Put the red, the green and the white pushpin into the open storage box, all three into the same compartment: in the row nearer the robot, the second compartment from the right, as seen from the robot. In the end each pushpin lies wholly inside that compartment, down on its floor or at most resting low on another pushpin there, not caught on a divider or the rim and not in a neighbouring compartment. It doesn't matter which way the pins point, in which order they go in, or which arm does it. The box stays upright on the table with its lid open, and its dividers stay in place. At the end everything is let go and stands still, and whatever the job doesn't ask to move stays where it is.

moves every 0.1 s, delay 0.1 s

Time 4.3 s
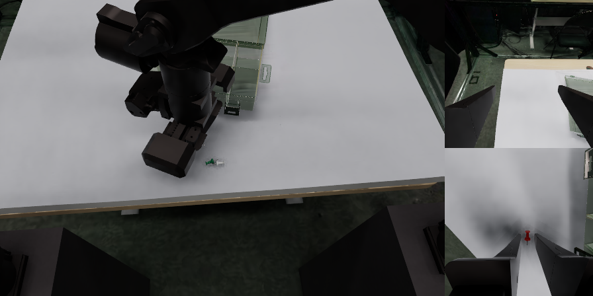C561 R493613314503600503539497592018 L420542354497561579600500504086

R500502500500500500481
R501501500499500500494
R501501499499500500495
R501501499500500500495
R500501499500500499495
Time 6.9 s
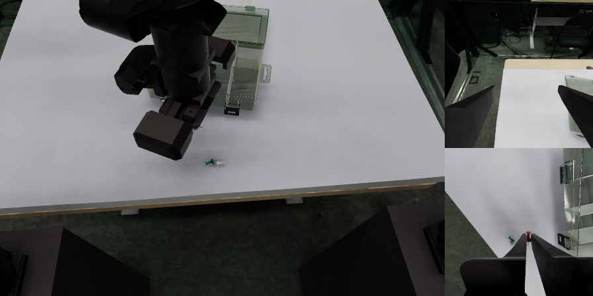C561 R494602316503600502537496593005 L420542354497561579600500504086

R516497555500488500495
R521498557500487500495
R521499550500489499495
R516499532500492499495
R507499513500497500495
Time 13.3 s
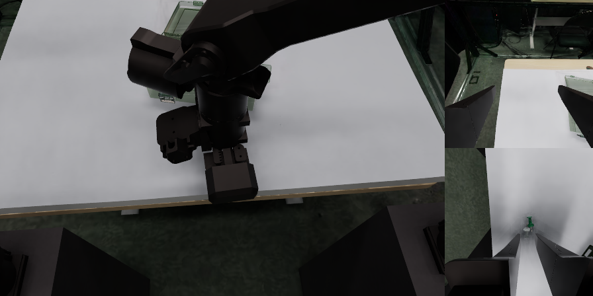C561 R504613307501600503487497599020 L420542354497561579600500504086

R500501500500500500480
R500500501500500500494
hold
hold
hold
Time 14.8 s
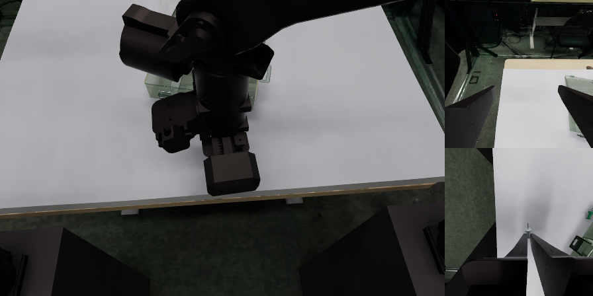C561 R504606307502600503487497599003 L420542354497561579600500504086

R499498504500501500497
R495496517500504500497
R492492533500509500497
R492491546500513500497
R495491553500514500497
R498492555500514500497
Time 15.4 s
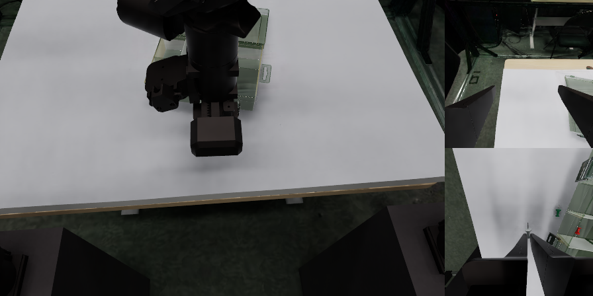C561 R501603321502600503500497600003 L420542354497561579600500504086

R503493551500513500497
R505495542500511500497
R504498526500507500497
R501499510
hold
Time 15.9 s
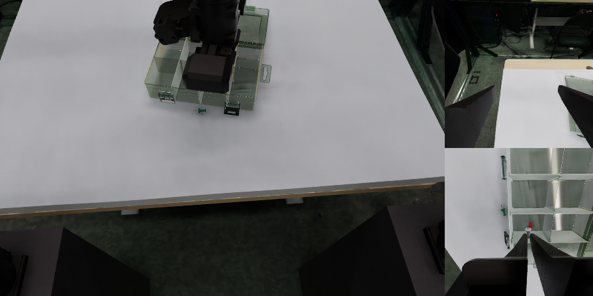C561 R503601340503600502518497598003 L420542354497561579600500504086

hold
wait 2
R500505501
R501509500
R500513500
R499515499
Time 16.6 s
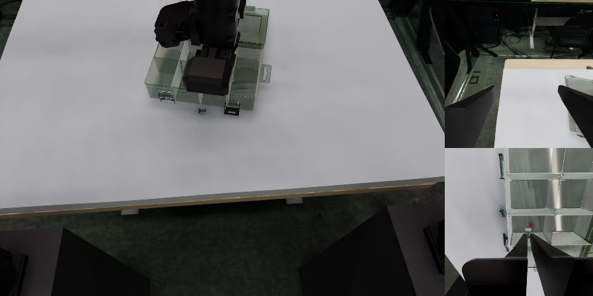C561 R503603340503600502518497598003 L420542354497561579600500504086

R500515500
R500515500
R500512500
R499509499
R500507499
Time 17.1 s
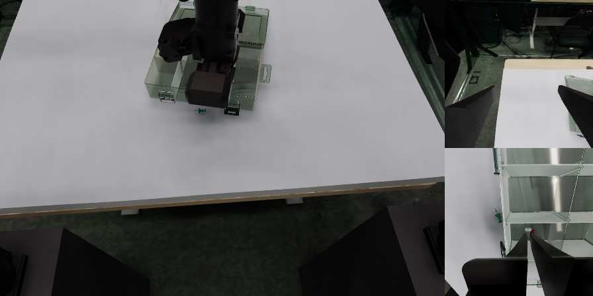C561 R503610340503600502518497598003 L420542354497561579600500504086

R500504500500499500514
R500501500500499500512
R500501500500500500510
hold
hold
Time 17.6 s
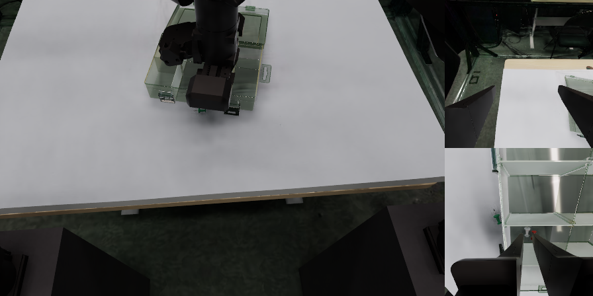C561 R503611340503600502517497598013 L420542354497561579600500504086

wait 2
R501494500
R501488499
R499486500
R499485500
R500485500
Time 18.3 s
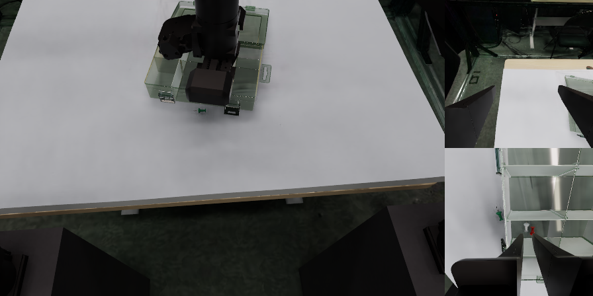C561 R503608340503600502517497598013 L420542354497561579600500504086

R500486500
R500488500
R500488500
R500493500
R499497500
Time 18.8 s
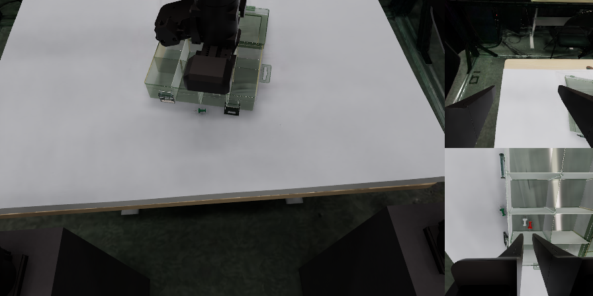C561 R503602340503600502517497598013 L420542354497561579600500504086

hold
hold
hold
hold
R498501497503500498500
R490503487510500496500
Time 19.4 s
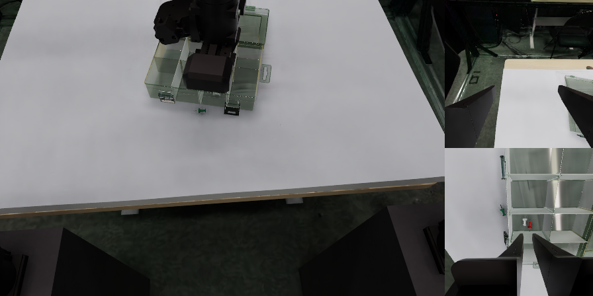C561 R503601340503600503517497598013 L420542354497561579600500504086

R482503476518500494500
R478501470522500496500
R481498471522500499500
R488497480515500500500
R495498492507501500500
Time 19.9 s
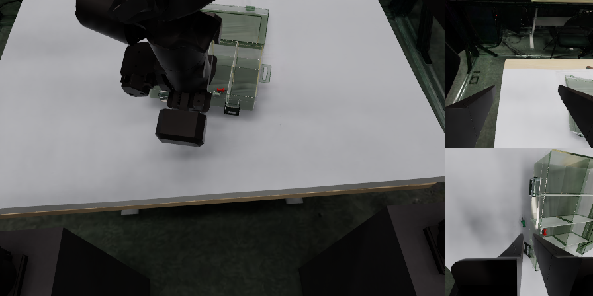C561 R494602328508594533515466593013 L420542354497561579600500504086

R499498500
hold
hold
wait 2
R500505502500497499506
R500510504500494499506
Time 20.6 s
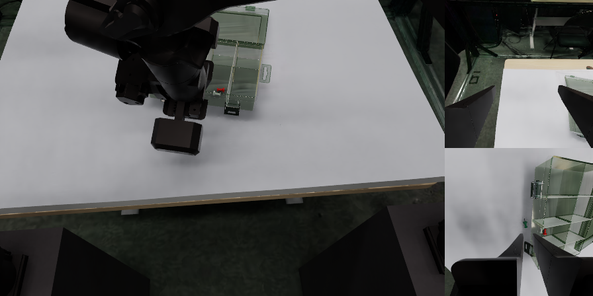C561 R494601327509593536515463592014 L420542354497561579600500504086

R502514506500493498500
R502515505499493497500
R501512504499495497500
R501512504499497499500
R501513505
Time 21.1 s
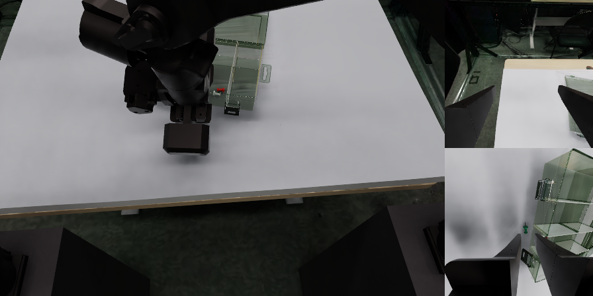C561 R494607330508593536505463593019 L420542354497561579600500504086

R500515505
R500513503
R501508502
R501505501
R500503500500500499481
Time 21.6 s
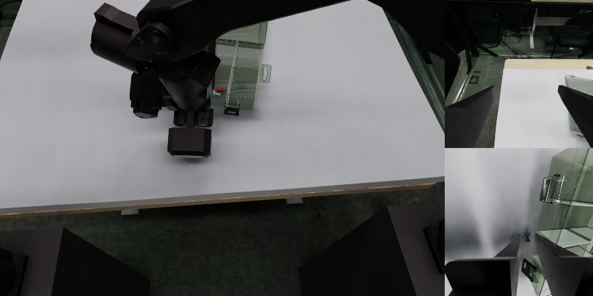C561 R495612332508593536505464593019 L420542354497561579600500504086

R500502500500500499481
R500501500500500500494
R500500500500499500495
R501501500500500500495
R500501499500500500495
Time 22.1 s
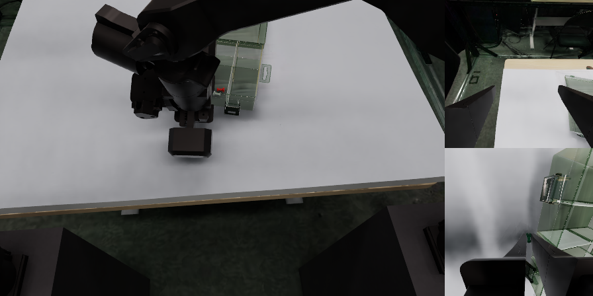C561 R495613332508593536505463593005 L420542354497561579600500504086

R501494500
R501489500
R500484500
R499484501
R500491500
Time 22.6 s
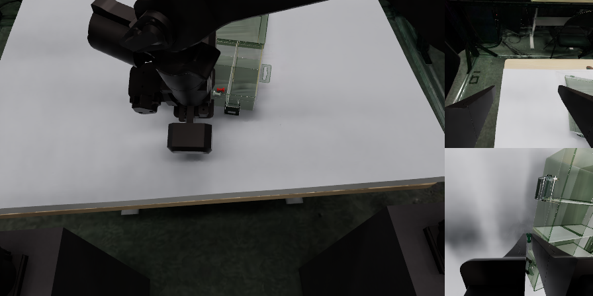C561 R495609332508593536504464593005 L420542354497561579600500504086

R500490500
R500487500
R499484501
R500484501
R500490501
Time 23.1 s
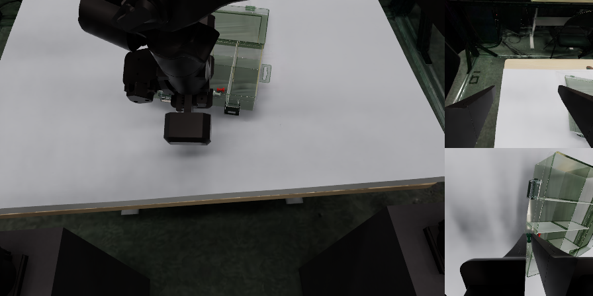C561 R495603332508593536504464593005 L420542354497561579600500504086

R500496500
hold
hold
hold
hold
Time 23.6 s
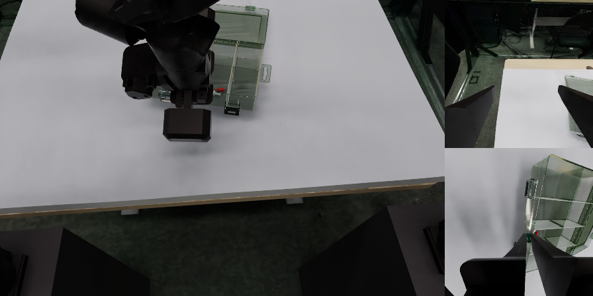C561 R495601332508593536504463593005 L420542354497561579600500504086

R507500513496503501495
R521499536489509504495
R525498542487511506495
R515499523493506504495
R502500504
R499501498
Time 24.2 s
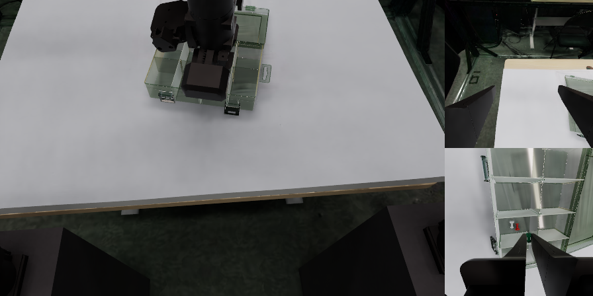C561 R502601344506597523517476596005 L420542354497561579600500504086

hold
hold
hold
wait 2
R500505502
R500509504
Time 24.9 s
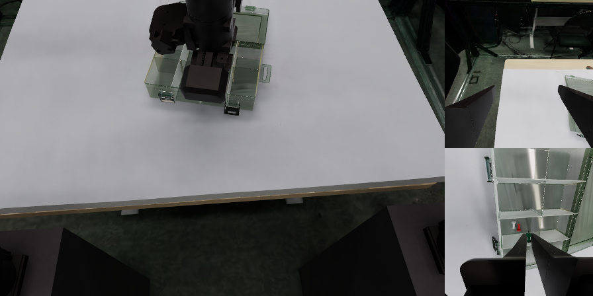C561 R502601344506597523516476596005 L420542354497561579600500504086

R500513504
R500514504
R499515503
R498515503
R499513503
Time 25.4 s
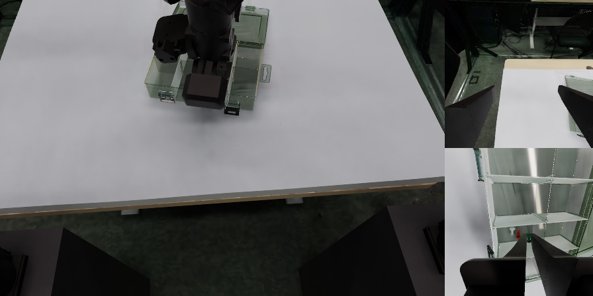C561 R502607345506597523516476596005 L420542354497561579600500504086

R500510502
R500507500
R500505500499499500514
R500503500499499500510
R500500500500500500509
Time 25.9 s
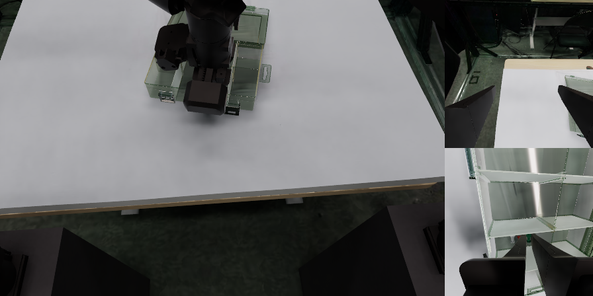C561 R502611346506597523516476596013 L420542354497561579600500504086

R501500500500500500495
hold
hold
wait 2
R500494499
R500489498
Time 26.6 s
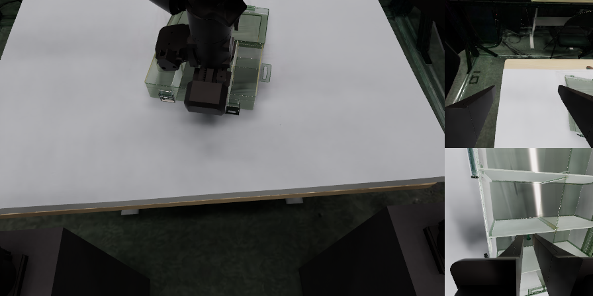C561 R502611346506597522516477596014 L420542354497561579600500504086

R500486498
R501486498
R501485498
R501486498
R501488499500501500516
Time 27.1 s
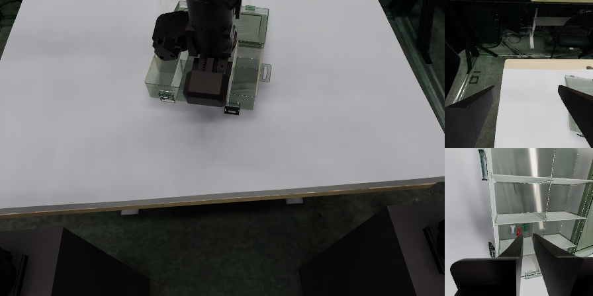C561 R502605345506597522515477596014 L420542354497561579600500504086

R501489500500501500516
R500492500501500500507
R500497500
hold
hold
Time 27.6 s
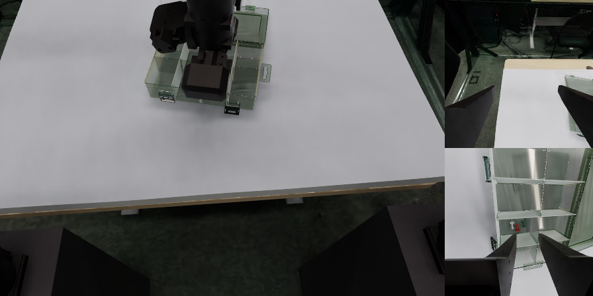C561 R502601344506597523516476596030 L420542354497561579600500504086

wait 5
R504494496
R517481484
R532469472
R541466464
R541472465
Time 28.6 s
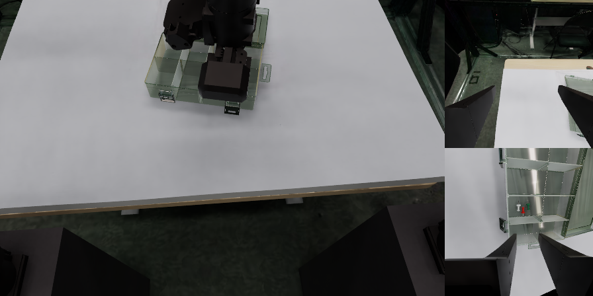C561 R510593337506597523515476596030 L420542354497561579600500504086

R529483475
R513494489
R503499498
hold
hold
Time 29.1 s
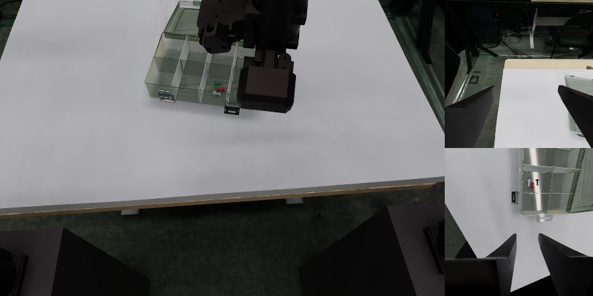C561 R520586329506597523515476596030 L420542354497561579600500504086

hold
hold
hold
hold
hold
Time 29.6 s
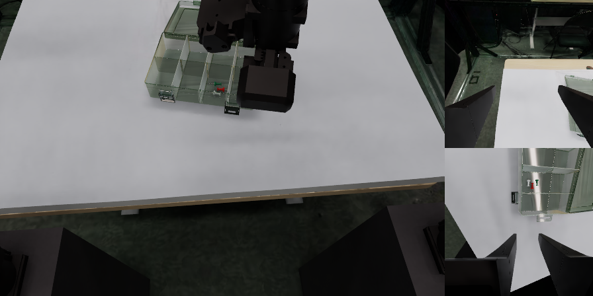C561 R520586329505597523515476596030 L420542354497561579600500504086

hold
hold
hold
hold
hold
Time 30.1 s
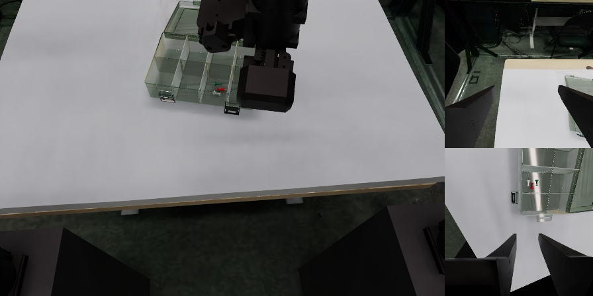C561 R520586329505597523515476596030 L420542354497561579600500504086

done
